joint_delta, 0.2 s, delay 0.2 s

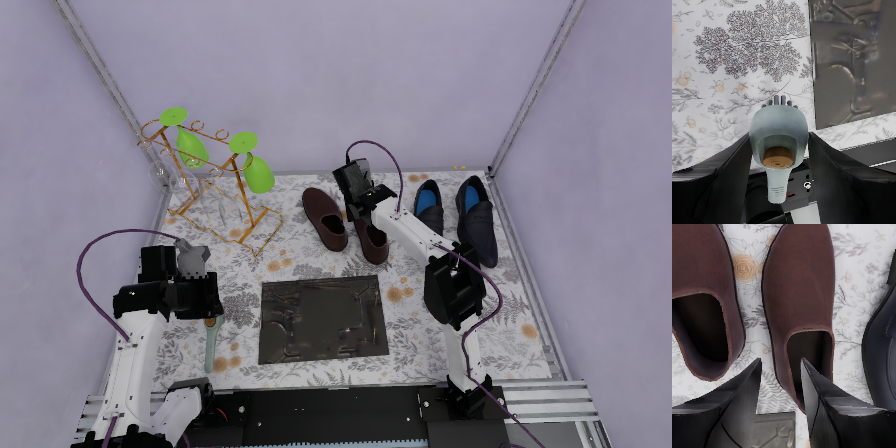R joints 31 121 107 -40 24 17, 476 -90 156, 68 -7 -73, 5 -99 14, 31. L joints 7 58 54 -61 17 6, 199 284 158, 43 -23 -87, -9 -97 21, 43. Camera -123 -7 973, 56 -1 -83, -2 -100 0

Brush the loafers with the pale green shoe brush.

R529624669442460428499 L500500500500500500457
